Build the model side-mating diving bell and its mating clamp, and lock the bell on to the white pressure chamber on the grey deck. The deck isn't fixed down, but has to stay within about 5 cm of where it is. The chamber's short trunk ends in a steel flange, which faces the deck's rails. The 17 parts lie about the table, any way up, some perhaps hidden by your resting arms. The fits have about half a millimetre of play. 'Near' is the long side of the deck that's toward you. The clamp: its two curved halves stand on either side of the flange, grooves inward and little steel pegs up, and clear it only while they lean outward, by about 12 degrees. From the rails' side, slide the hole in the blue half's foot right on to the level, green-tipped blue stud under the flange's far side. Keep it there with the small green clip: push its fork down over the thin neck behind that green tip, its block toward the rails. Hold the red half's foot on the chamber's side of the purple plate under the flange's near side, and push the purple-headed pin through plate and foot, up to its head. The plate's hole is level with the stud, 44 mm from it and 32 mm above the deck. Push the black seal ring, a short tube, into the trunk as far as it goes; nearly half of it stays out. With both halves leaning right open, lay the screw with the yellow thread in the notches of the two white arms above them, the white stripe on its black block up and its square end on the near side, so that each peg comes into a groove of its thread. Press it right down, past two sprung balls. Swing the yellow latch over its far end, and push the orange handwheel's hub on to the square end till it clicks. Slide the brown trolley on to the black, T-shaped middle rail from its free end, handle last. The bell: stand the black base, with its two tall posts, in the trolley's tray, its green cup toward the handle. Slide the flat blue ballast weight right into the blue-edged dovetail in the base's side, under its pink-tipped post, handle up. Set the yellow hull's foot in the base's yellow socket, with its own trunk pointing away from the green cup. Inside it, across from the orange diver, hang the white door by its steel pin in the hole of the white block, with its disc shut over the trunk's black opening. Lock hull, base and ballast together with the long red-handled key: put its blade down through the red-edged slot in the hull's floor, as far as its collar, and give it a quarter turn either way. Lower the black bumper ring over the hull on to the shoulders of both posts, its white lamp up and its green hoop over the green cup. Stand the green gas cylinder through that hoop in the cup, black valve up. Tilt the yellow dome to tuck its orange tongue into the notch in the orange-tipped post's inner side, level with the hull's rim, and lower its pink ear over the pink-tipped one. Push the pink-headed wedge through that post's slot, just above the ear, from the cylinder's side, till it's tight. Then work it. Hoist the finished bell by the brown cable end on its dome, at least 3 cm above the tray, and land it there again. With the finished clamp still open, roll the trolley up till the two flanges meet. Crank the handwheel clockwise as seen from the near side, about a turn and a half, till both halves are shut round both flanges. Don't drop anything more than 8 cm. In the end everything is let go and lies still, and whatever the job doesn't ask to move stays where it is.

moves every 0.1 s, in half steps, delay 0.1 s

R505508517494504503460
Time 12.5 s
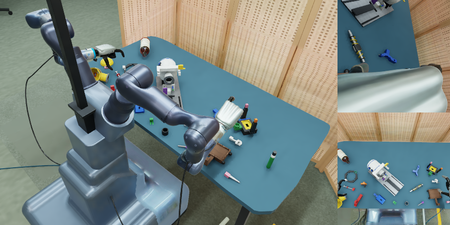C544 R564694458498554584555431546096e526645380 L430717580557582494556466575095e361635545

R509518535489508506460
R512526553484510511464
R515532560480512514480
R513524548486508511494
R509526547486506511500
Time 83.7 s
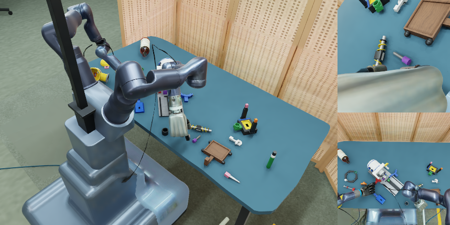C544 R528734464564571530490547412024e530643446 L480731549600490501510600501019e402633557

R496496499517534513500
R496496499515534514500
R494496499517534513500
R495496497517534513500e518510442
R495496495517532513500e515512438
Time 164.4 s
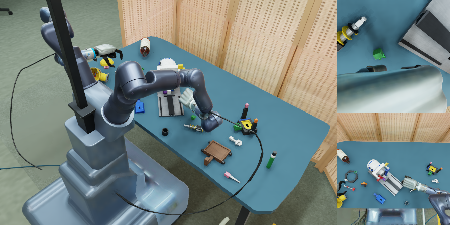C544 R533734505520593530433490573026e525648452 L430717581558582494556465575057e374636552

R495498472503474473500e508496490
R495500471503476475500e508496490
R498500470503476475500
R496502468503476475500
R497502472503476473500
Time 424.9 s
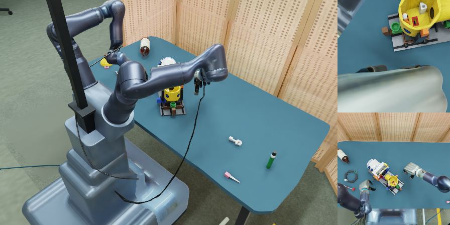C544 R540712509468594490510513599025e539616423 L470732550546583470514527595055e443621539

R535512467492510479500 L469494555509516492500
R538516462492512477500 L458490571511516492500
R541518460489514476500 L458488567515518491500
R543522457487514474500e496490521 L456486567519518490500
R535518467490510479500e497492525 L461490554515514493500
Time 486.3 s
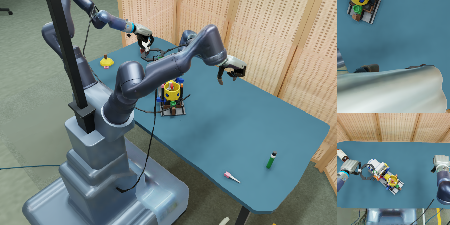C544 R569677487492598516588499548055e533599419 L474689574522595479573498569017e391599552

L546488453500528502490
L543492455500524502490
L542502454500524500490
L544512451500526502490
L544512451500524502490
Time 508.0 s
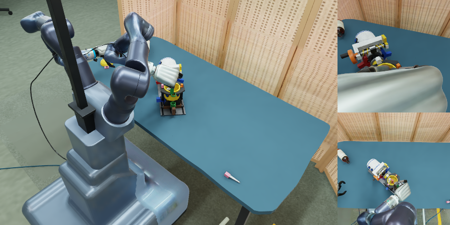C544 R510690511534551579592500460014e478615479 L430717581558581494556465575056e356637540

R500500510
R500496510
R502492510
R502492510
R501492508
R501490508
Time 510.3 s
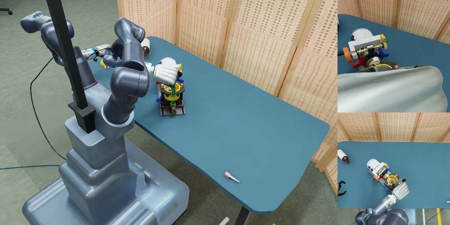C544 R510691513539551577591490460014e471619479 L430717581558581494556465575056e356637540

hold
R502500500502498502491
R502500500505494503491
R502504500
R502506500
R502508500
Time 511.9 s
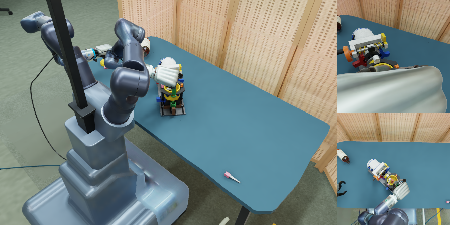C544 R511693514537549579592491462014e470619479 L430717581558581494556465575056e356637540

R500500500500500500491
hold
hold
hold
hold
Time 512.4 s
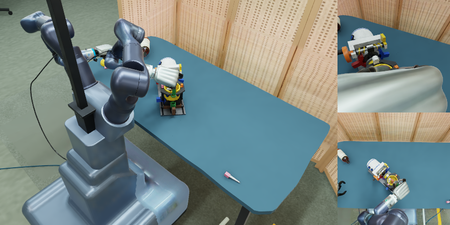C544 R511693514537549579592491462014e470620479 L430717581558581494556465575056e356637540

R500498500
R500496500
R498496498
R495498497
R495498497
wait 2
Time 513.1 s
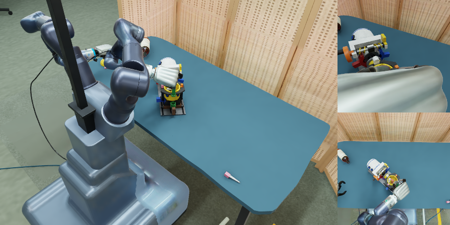C544 R511693513537549579592491462014e470620479 L430717581558581494556465575056e356637540

hold
R500500498
R500502498500500498491
R500504498
R500506500
R500504500
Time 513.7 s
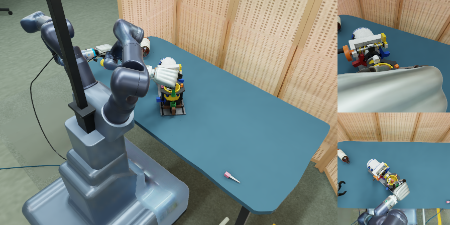C544 R511693513538549579592490462014e469620479 L430717581558581494556465575056e356637540

R500506500
R500510500
R500514500
R502514500
R502516500
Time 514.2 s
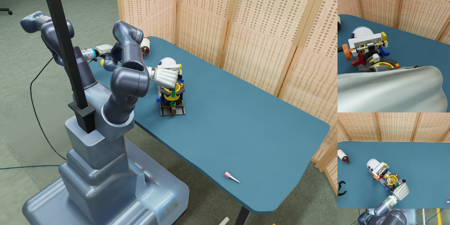C544 R511695513538549579592490462014e469622480 L430717581558581494556465575056e356637540

R502518500
R502516500
R502516500
R502516500
R502514498
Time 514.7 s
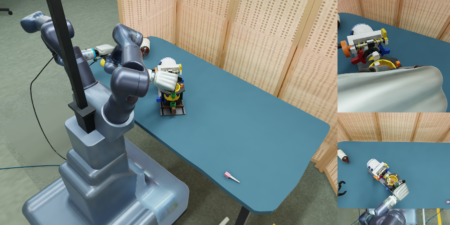C544 R511698513538549579592490462014e468625480 L430717581558581494556465575056e356637540

R502514500
R502516500
R502516500
R502516500
R502516500
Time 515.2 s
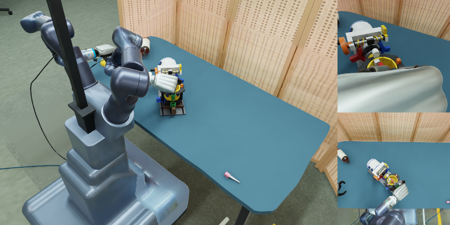C544 R510702513538549579592490462014e467628480 L430717581558581494556465575056e356637540

R502516498
R502516498
R502516500
R502516500
R502512500
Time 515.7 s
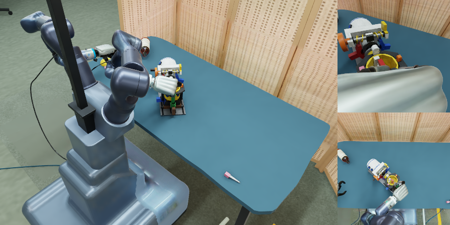C544 R510705513538549579592490462014e467631479 L430717581558581494556465575056e356637540

R502508500
R502506500
R502508500
R502508500
R502508500
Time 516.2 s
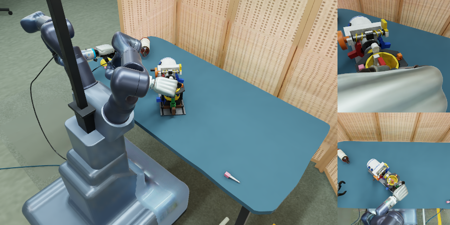C544 R510707513538549579592490462014e466632479 L430717581558581494556465575056e356637540

R502506500
R502508498
R502508500
R502510500
R502510500
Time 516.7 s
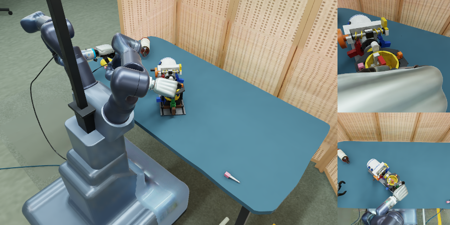C544 R511708513538549579592490462014e466634479 L430717581558581494556465575056e356637540

R502508498
R502508500
R502508500
R502508500
R502508500e489502498
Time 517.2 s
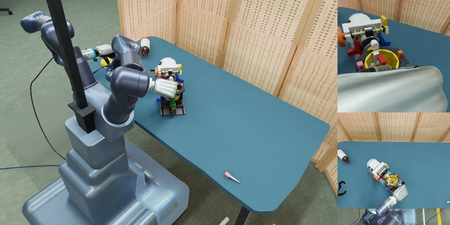C544 R511709513538549579592490462014e466635479 L430717581558581494556465575056e356637540

R502506500e489500498
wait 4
R500500500
hold
hold
hold
R500500500500500500523
R500500500500500500523
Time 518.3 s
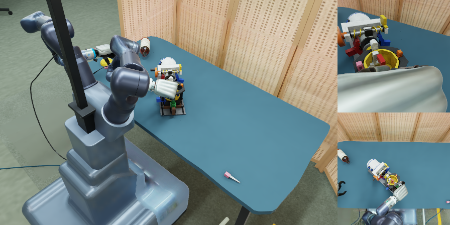C544 R511710513538549579592490462014e465635479 L430717581558581494556465575056e356637540

R500500500500500500514
R500498500500500500505
hold
hold
hold
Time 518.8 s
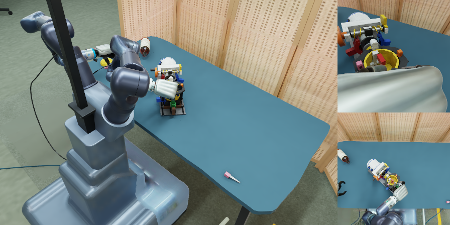C544 R511710513538549579592490462026e465633479 L430717581558581494556465575056e357636541

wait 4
R501478494 L485500519497496507475
R502456487 L473502540496492511475
R516452487494496499531 L466500557494490513490
R528460487488492500531 L462502560494490513500
R534466486486492503516 L461500562494490513500
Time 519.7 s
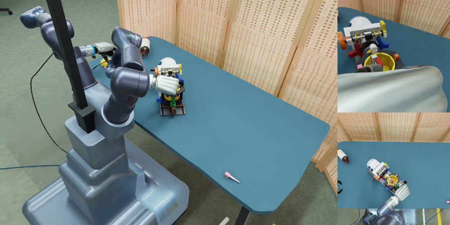C544 R513701510535553577593488466053e469625479 L424718590551586494554473580034e358631543

R539476489482490503505 L460502560495490515500
R543486490480488504500 L461502564495488515500
R545488490482488503500 L461502564495488515500
R527494493490494502500 L477500539496494509500
R528494495488494502500e539482493 L477500539496494509500
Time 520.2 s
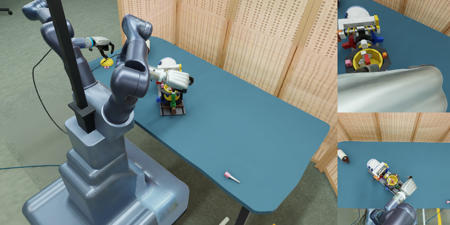C544 R522697508527564572596486476054e479614478 L415719604542591494548483586034e361624546

R537494489480488504500e551474489 L467504551494490513500
R546486487482488503500 L459500565495488515500
R529492493490494502500 L477500539496494509500
R529492493490492502500 L476502537496494511500
R536490487482486503500 L466506549494490513500
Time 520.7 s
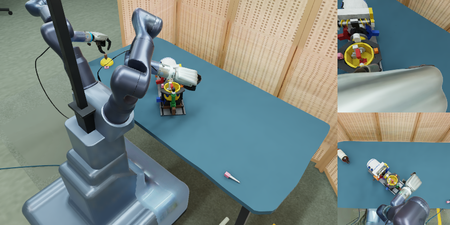C544 R530695505518575564598486488055e489607475 L407720615533594492543493590034e365622548

R546484485480486502500 L461500562495488515500
R554480482478482502500 L469516551494492513500
R561474477476480502500 L477530541496494511500
R542482486486488503500 L489528518497498507500
R538482487486488503500e544470461 L500526502
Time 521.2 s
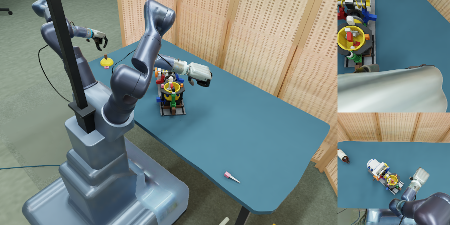C544 R542690501509586550599486506055e499596467 L400724627525596491537500593034e370624551

R549478477478480502500 L506532497
R542480484488488502500 L506524497
R539482482486486503500 L504508499
R550478474478478504500
R545478479488486500500
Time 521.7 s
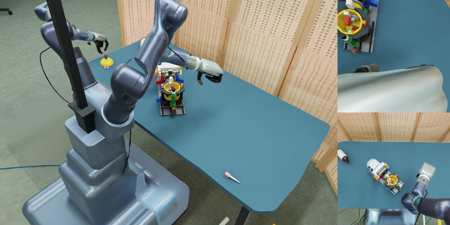C544 R551685497501593536597490523055e507589457 L401728627525596490537500593034e371628551

R537482481490486502500
R538484477484482503500
R544480475488486502500
R522492488494492503500
R519492490496494501500
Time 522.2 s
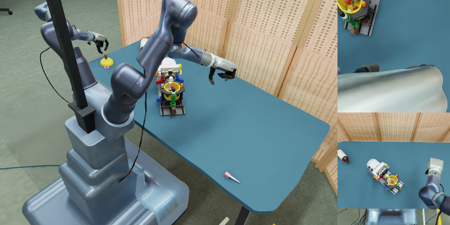C544 R561680491495597525593495538055e512582443 L401728627525596490537500593034e371628551

R522492488492492501500
R526490485494494501500
R518492488496494501500
R513496492
R513496494496496501500
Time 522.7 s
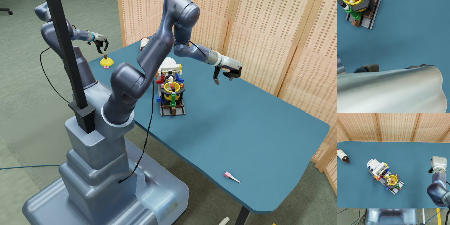C544 R565678489493598520590498544055e513580437 L401728627525596491537500593034e371628551

R513496492
R515496491498498500500
R513498492496496501500
R513496492
R507498495
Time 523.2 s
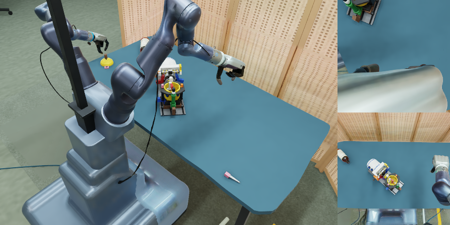C544 R568677488492598516588499547055e514579435 L401728627525596491537500593034e371628551

R506500497
hold
hold
R502502498
R502502498
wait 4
L502512500
L506522499500498500500
L506522497
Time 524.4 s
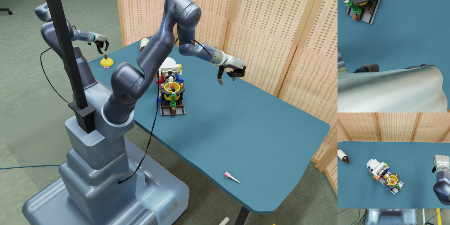C544 R568677487492598516588499547055e514579434 L401730627524597491537500593034e371630551

L504512499
L502508502
L503508504
L502510502
L502508502
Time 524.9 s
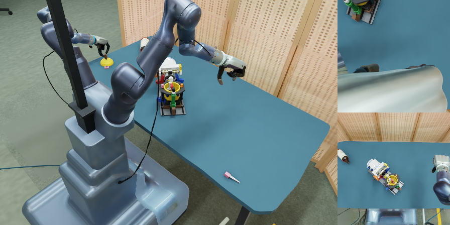C544 R568677487492598516588499547055e514579434 L402733626525596491536500593034e372633551

L504508499
L502508502
L502508502
L500504502500500500468
L500502500500500500468
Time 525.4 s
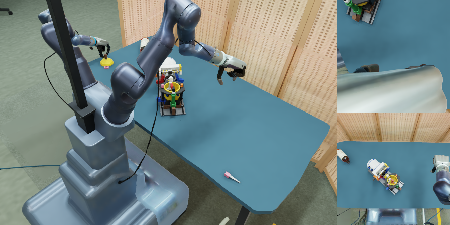C544 R568677487492598516588499547055e514579434 L403735626525596490536500593018e373635551

L498500502500500502487
L498500500500500502487
L500500500500500500487
hold
hold
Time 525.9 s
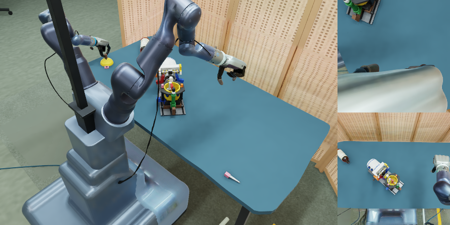C544 R568677487492598516588499547055e514579434 L403735626525596491536500593018e373635551

hold
hold
L498476500
L500454500
L531434494502512502490
L562432482503526504490
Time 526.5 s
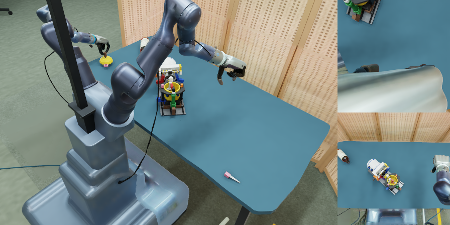C544 R568677487492598516588499547055e514579434 L404730625524597490538500593018e372629552

L585432474503536504490
L586434472505538505490
L588436469505538505490
L589438467503538506490
L576448470503534506490
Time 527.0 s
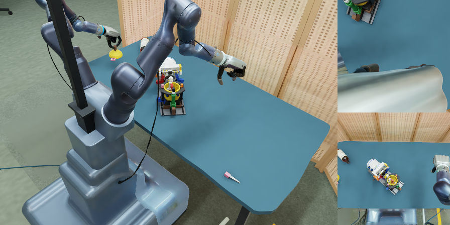C544 R568677487492598516588499547055e514579434 L424714618517598486564500577018e375615552

L561460468503528506490
L553466468503524506490
L556466463503522506490
L555466459503522506490
L555468457501520504490
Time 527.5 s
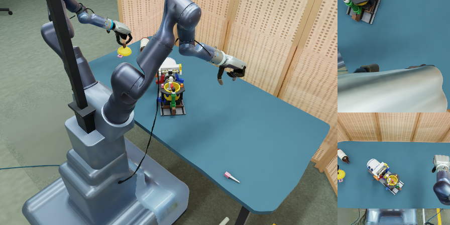C544 R568677487492598516588499547055e514579434 L439704609508599485580503560018e380605552

L534480477500512502490
L532482474500512502490
L540478462501516504490
L554472451501520504490
L533482471500512502490
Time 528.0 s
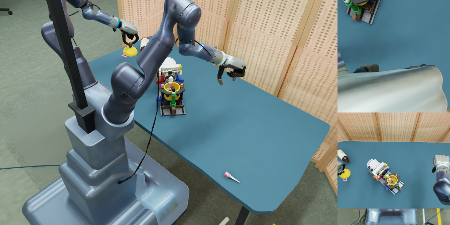C544 R568677487492598516588499547055e514579434 L450699600503599484587505549018e384599551

L531484470500510502490
L537480457501514504490
L553474445499518504490
L531484470500510502490
L527486469503510504490
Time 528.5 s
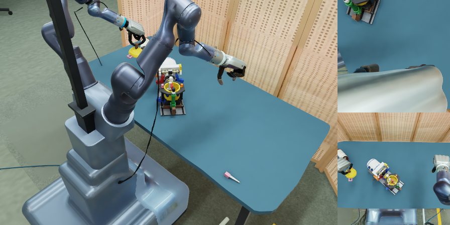C544 R568677487492598516588499547055e514579434 L460694590498599485592508537018e388594549

L534484453499510504490
L550476442498516502490
L531486468498510502490
L527488469501510504490
L535486457501514504490
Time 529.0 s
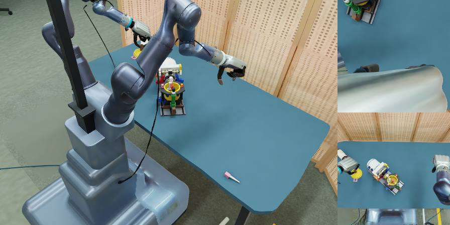C544 R568677487492598516588499547055e514579434 L467691580494598483595511530018e392591548

L550480440498518502490
L528488466501512504490
L526490467501512504490
L534490455499514504490
L548484442499520504490
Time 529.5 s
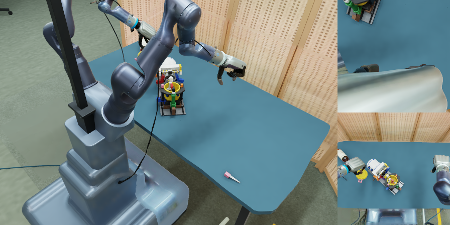C544 R568677487492598516588499547055e514579434 L475689570489598482597515520018e399587545

L530492462500514502490
L528494466500514502490
L536496453493514505490
L550490440497522505490
L530494464500516502490
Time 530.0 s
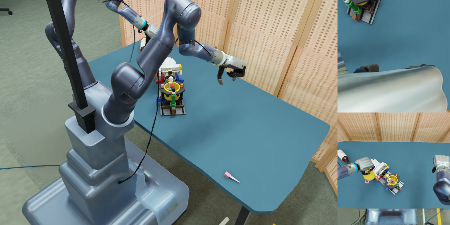C544 R568677487492598516588499547055e514579434 L485687558483597480598518508018e410583541

L528498464496514503490
L537500457493518505490
L549500438493526505490
L546506441493526505490
L546508441489526506490
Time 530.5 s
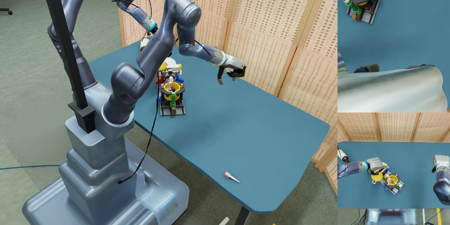C544 R568677487492598516588499547055e514579434 L495686546477595478597522492018e423584536

L543510445489524506490
L541512446489524506490
L539514448489524506490
L536514453491522504490
L519510470494514503490
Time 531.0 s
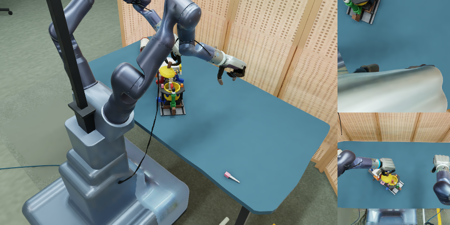C544 R568677487492598516588499547055e514579434 L506689533468591474593524471018e437591532

L512512477496510503490
L514514479496510503490
L514516477494510503490
L511514482496508503490
L504510491
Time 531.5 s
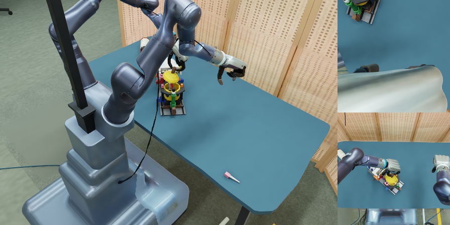C544 R568677487492598516588499547055e514579434 L511692527464590474589524461018e443599531

L499510496
L500512498
L500514498
L502514498
L502514500
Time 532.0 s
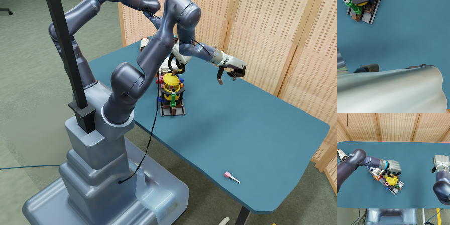C544 R568677487492598516588499547055e514579434 L511695527463589474588525460018e444601531

L500510500
L500504498
hold
hold
hold
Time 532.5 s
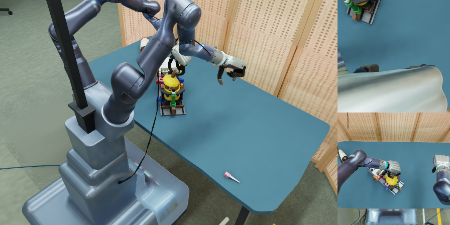C544 R568677487492598516588499547055e514579434 L511697527463589474588525460018e445603532

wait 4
L503500504495500497490
L503500506493500495490
L501508504
L500512498
L499514496
L500514498
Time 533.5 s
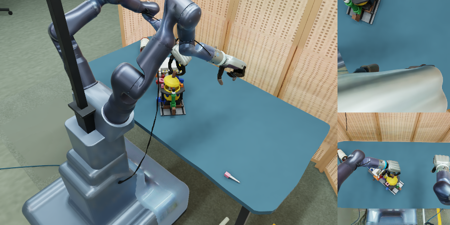C544 R568677487492598516588499547055e514579434 L511698527465589471589522459018e444605534

L500510500
L500508500
L500506500
L500506500
L500504500
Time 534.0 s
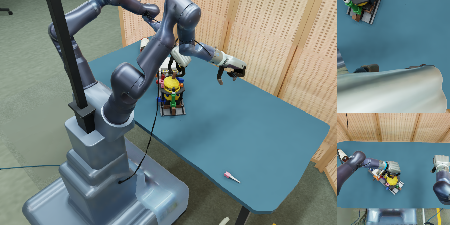C544 R568677487492598516588499547056e514579434 L511700527465589471589522460018e444606534

L500504500
L500504500
L500506500
L500506500
L500506500
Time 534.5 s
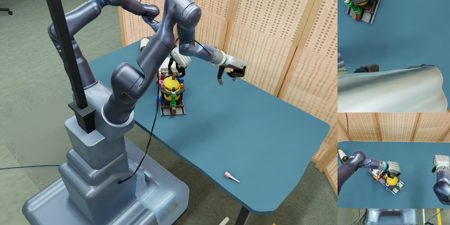C544 R568677487492598516588499547056e514579434 L511701527465589471589522460018e444607534

L500504500
L500504500
L500506500
L500506500
L500506500
